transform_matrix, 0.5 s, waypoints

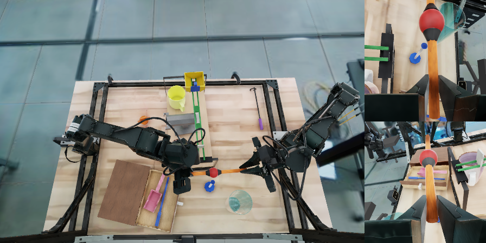R -147 -197 255, -17 89 -43, 97 7 -24, 12. L -158 -10 255, -19 -51 -84, -97 -5 25, 11. Camera -304 5 1036, 40 1 -92, -1 -100 -2
right matrix: 0.188 0.968 -0.168 -0.147 0.453 0.067 0.889 -0.197 0.872 -0.243 -0.426 0.255; gripper: 0.012
left matrix: 0.171 -0.966 -0.194 -0.158 -0.858 -0.049 -0.512 -0.010 0.485 0.254 -0.837 0.255; gripper: 0.011

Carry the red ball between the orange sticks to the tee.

right matrix: 0.203 0.965 -0.168 -0.165 0.456 0.059 0.888 -0.202 0.866 -0.257 -0.428 0.232; gripper: 0.000
left matrix: 0.177 -0.964 -0.196 -0.176 -0.856 -0.052 -0.515 -0.017 0.486 0.259 -0.835 0.232; gripper: 0.000
